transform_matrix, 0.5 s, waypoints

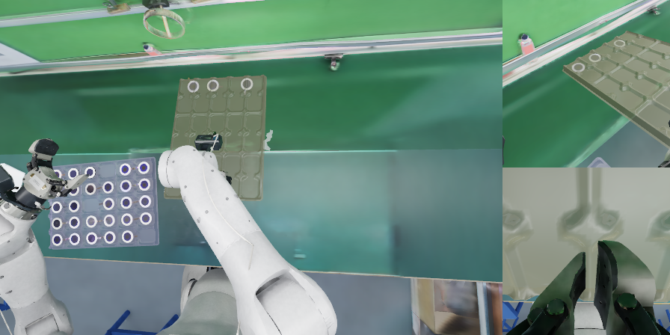R 453 -6 105, -10 1 -100, -1 -100 -1, 5. L 519 312 301, 76 -64 -11, -64 -77 0, 126. Camera 453 -205 835, 6 15 -99, 0 -99 -15
right matrix: 0.995 -0.006 -0.096 0.453 -0.006 -1.000 0.006 -0.006 -0.096 -0.005 -0.995 0.105; gripper: 0.005
left matrix: 0.083 -0.640 0.764 0.519 -0.070 -0.768 -0.637 0.312 0.994 -0.001 -0.108 0.301; gripper: 0.126

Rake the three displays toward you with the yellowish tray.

right matrix: 0.995 -0.002 -0.103 0.379 -0.001 -1.000 0.009 0.010 -0.103 -0.009 -0.995 0.107; gripper: 0.003
left matrix: 0.082 -0.641 0.763 0.519 -0.069 -0.767 -0.637 0.312 0.994 -0.001 -0.107 0.301
